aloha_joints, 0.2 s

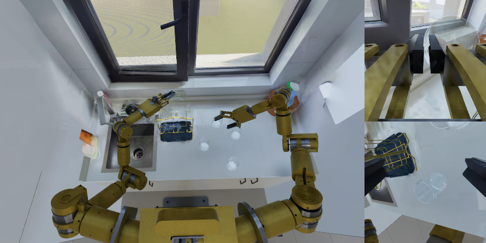R joints -38 52 83 -89 72 114 57, 500 -226 170, 12 54 -83, -26 -79 -56, 91. L joints 39 109 -96 -85 -18 65 23, 675 65 252, 67 -72 -17, -72 -69 12, 6. Camera 8 2 1189, 45 1 -89, -3 -100 -2
[0.677, 1.894, -1.680, -1.490, -0.320, 1.142, 0.396, 0.07, -0.660, 0.912, 1.456, -1.562, 1.262, 1.992, 1.002, 1.00]

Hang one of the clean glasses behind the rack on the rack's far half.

[0.839, 1.865, -1.722, -1.538, -0.576, 1.018, 0.532, 0.00, -0.653, 0.993, 1.477, -1.512, 1.225, 1.893, 1.041, 1.00]
